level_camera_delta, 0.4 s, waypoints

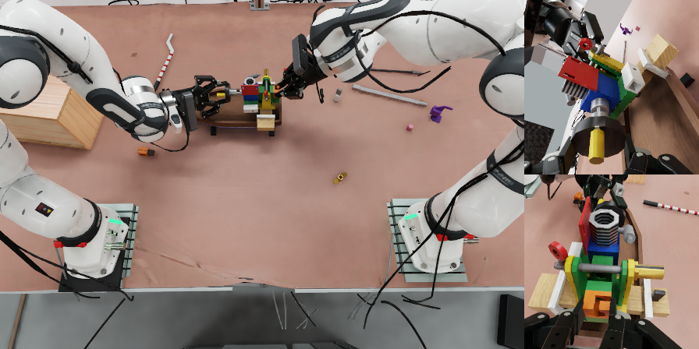R 53 856 638, -71 71 -1, -1 0 100, 29. L -120 867 641, 89 22 41, 2 86 -50, 56. Camera 1027, 0 93 37, 100 0 0

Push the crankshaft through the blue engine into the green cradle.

R500500500500500500471 L507500499500500500460
